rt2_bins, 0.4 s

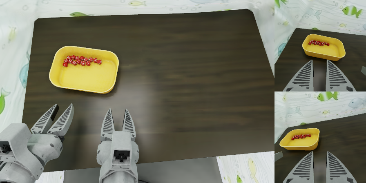R 657 31 108, 79 9 -60, 0 -99 -15, 42. L 671 204 107, 79 -9 -61, 0 -99 15, 42. Base. Camera 573 -21 637, 29 -1 -96, 1 -100 2

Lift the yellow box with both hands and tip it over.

0 128 128 128 128 128 128 162 128 128 128 128 128 128 162 144 131 128
